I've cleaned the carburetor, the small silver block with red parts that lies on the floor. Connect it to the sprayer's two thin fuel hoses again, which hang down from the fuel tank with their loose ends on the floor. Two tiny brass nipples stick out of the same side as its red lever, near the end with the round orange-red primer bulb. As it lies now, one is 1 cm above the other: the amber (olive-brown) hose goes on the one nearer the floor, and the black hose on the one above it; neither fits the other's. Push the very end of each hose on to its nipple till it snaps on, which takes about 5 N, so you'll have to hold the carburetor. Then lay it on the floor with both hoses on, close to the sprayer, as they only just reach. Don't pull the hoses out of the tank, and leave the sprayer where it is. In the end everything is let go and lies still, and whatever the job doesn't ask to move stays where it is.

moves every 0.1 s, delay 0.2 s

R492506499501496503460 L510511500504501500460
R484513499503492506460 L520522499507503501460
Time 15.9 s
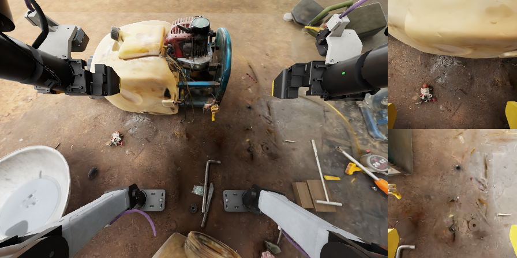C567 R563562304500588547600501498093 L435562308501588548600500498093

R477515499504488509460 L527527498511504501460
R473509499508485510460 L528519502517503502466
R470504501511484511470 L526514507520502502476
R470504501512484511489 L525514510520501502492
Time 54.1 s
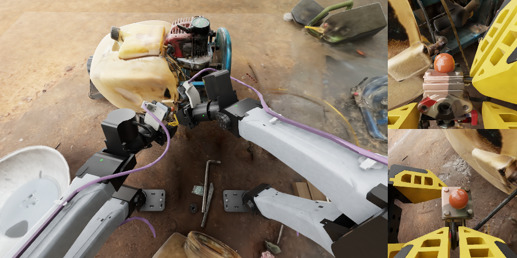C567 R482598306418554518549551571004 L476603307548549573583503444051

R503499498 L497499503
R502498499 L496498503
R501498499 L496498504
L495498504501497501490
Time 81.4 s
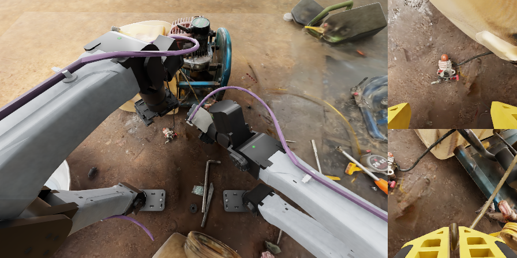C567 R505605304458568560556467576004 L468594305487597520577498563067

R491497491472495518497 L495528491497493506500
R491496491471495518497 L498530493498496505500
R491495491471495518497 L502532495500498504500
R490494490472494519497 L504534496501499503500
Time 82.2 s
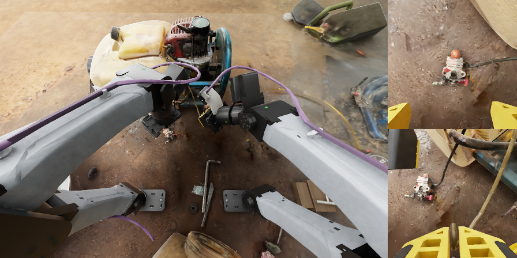C567 R504601306435569531557519580004 L468607300482597514568502574067

R493495490483496510497 L502522500502499503500
R494495492485496509497 L502521499501499503500
R495496493487497507497 L500519498500499504500
R496497493487497507497 L499518497500499504500
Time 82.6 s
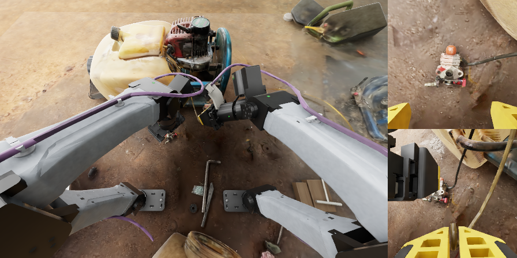C567 R503599306426564520553537576004 L471614299483597517568499574067

R496497494488497506497 L499517496500499504500
R496497495488497506497 L498518496500499504500
R496497495489497506497 L498517496500500504500
R496498495490497505497 L497515497500500505500
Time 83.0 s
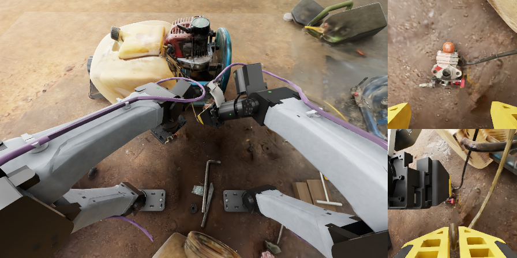C567 R503598306423562516550544574004 L472618299483597517567499574067

R496499494491498504497 L496512497499500505500
R497500495492498503497 L496510497499500505500
R497500495492498503497 L495509497499500505500
R497500495492498502497 L495509497499500505500
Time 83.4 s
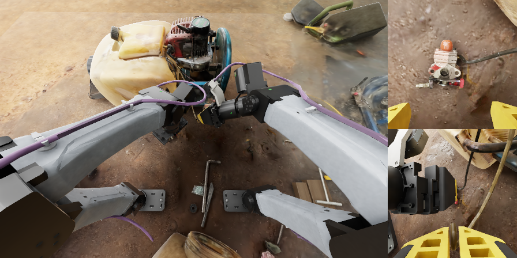C567 R503597305421560513549548573004 L473620298483597518567498574067

R498500496494498502497 L494509497499500505500
R499500496496499501497 L495507497499500504500
R500501497 L496504497
L498501499
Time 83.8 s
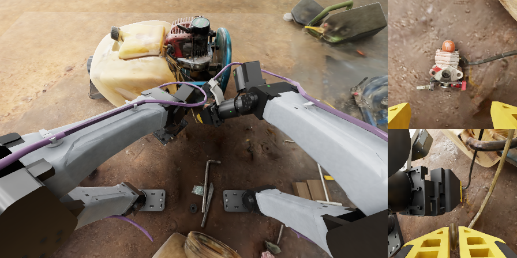C567 R502597305420559509547552571004 L472621298481597517567500574067

hold
hold
hold
hold
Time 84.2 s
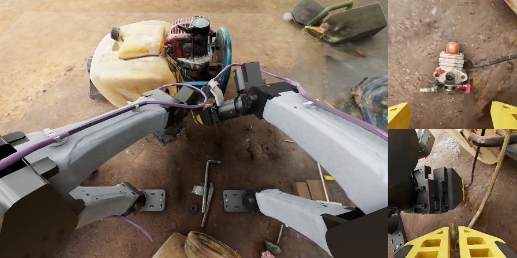C567 R502597304420559508547554570004 L472622298479596517567502574067

L499511501500503500500
L499520503500505500500
L498524504500507500500
L500521507501508499500
L501516509502507498500
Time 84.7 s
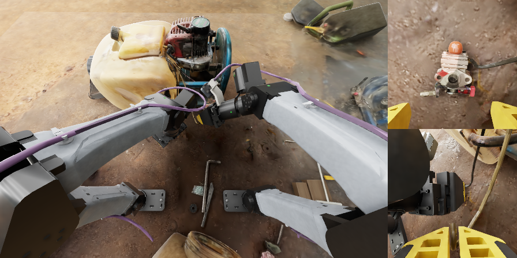C567 R502597304420559508547554570004 L471626297479596516568503573067

L502512509502506498500
L501510509501504498500
L499509508500503499500
L498509507
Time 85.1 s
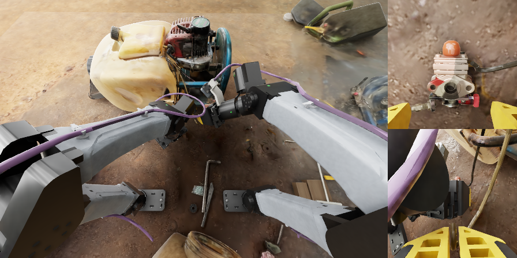C567 R502597304420559508547554570004 L471631297480596518573502568067

L497511505
L497511503
L498509502
L499506501
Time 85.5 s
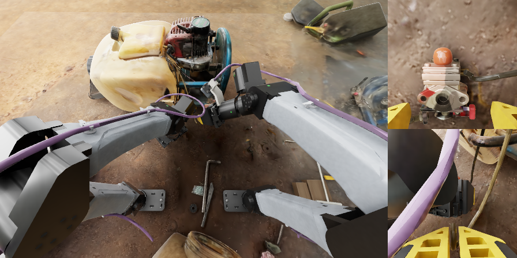C567 R502597304420559508547554570004 L471633299480596520574502567067

L500504500499501498492
L500503500499501498492
L500503500498500497484
L501502500498500497484
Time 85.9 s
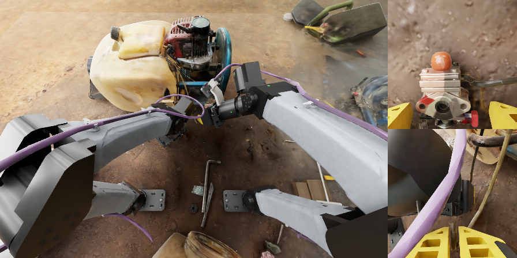C567 R502597304420559508547554570004 L470634300479596520574502567064

L501502500498500497484
L501502499498500498484
L501502499498500498492
L501502499498500498492
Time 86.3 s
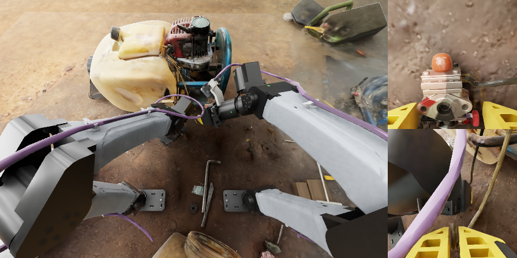C567 R502597304420559508547554570004 L470635300479596520574502567052

L501502499498500498492
L501502499
L501502499
L501502499
L501502499
L501502499
L501502499
L501502499
L501502499
L501502499
L501502499
L501502499
L501502499
L502489499503507498490
L503477499507514499490
L504466499511519499490
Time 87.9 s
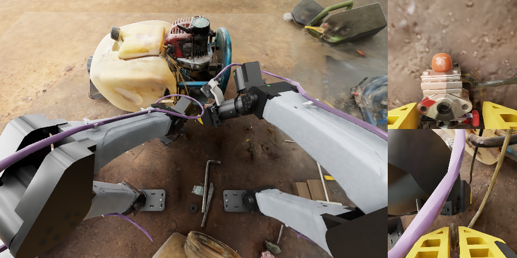C567 R502597304420559508547554570004 L470635300479596520574502567052

L505456502515522500490
L505456505518524501490
L503461506518525503490
L499466508519524504490
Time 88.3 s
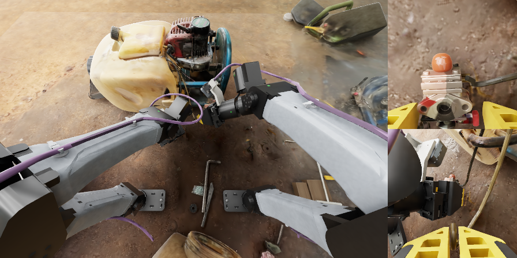C567 R502597304420559508547554570004 L470628299486594530584495554052

L501467513520524504490
L502467516522525503490
L502466519523524502490
L502466520524524501490
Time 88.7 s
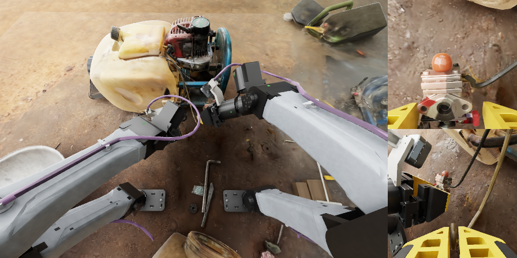C567 R502597304420559508547554570004 L470622298492591541593493535052

L502466521524524500490
R494500499 L505466521524525499490
R489500499499499500498 L507465521525526498490
R484500499 L509464522525527497490
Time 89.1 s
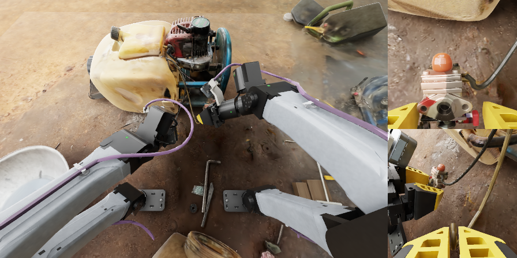C567 R502597304420559508547554570004 L468618299499584554599493512052

R481500498 L510462522526527497490
R480500498497500500498 L512460522527528497490
R481499499497501500498 L514459521528529497490
R481500500497501500498 L515457520528530496490
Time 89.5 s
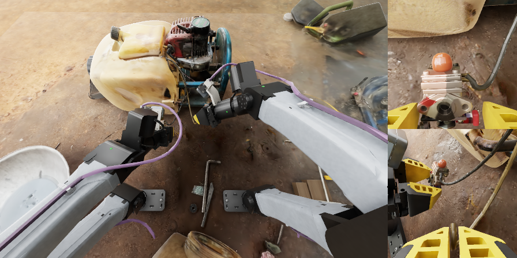C567 R498597304420559507546553571004 L465616302513577563599494488052

R481499501497501500498 L516455519529530496490
R481499501497501500498 L518453516530530496490
R481498501 L520453513530530497490
R486499500 L520456512527525497490
